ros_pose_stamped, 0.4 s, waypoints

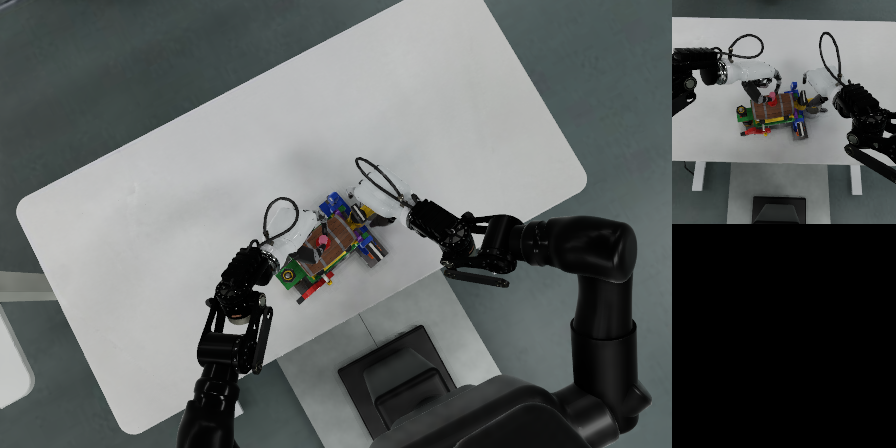R 458 -71 181, -6 63 -77, 99 14 3, 60, tips -68 120 184, -63 191 194, -65 125 143, -84 131 131, -103 137 120. L 438 22 204, -48 -56 -68, 80 -59 -9, 14, tips 39 117 194, 42 166 209, 45 124 155, 66 127 146, 87 134 139. Camera 343 54 1395, 9 -5 -99, -48 -88 0
right_pose: {position: {x: 0.4576, y: -0.0715, z: 0.1807}, orientation: {x: -0.614, y: -0.713, z: -0.232, w: 0.245}}
right_gripper: {position: 0.0601}
right_thumb: {thumb_x: -0.0685, thumb_y: 0.1199, thumb_z: 0.1842}
right_index: {index_x: -0.0631, index_y: 0.1909, index_z: 0.1940}
right_middle: {middle_x: -0.0653, middle_y: 0.1250, middle_z: 0.1426}
right_ring: {ring_x: -0.0839, ring_y: 0.1311, ring_z: 0.1307}
right_little: {little_x: -0.1026, little_y: 0.1373, little_z: 0.1196}
left_pose: {position: {x: 0.4377, y: 0.0218, z: 0.2037}, orientation: {x: 0.809, y: 0.430, z: -0.374, w: 0.145}}
left_gripper: {position: 0.0139}
left_thumb: {thumb_x: 0.0385, thumb_y: 0.1173, thumb_z: 0.1945}
left_index: {index_x: 0.0418, index_y: 0.1661, index_z: 0.2086}
left_middle: {middle_x: 0.0455, middle_y: 0.1242, middle_z: 0.1546}
left_ring: {ring_x: 0.0663, ring_y: 0.1272, ring_z: 0.1456}
left_little: {little_x: 0.0868, little_y: 0.1339, little_z: 0.1393}

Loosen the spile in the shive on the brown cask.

right_pose: {position: {x: 0.4577, y: -0.0716, z: 0.1807}, orientation: {x: -0.614, y: -0.713, z: -0.232, w: 0.245}}
right_gripper: {position: 0.0570}
right_thumb: {thumb_x: -0.0685, thumb_y: 0.1194, thumb_z: 0.1843}
right_index: {index_x: -0.0629, index_y: 0.1914, index_z: 0.1939}
left_pose: {position: {x: 0.4354, y: 0.0219, z: 0.2047}, orientation: {x: 0.810, y: 0.422, z: -0.372, w: 0.163}}
left_gripper: {position: 0.0000}
